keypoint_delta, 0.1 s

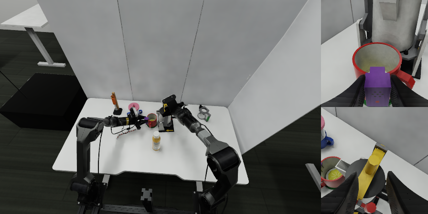R 73 688 567, -28 60 75, 85 -21 48, 32. L -82 853 580, 84 39 37, 40 0 -92, 28. Camera 938, 3 77 63, 100 -3 0

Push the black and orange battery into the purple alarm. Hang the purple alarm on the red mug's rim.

R500500500496501498504499502 L499502498493498515506498486
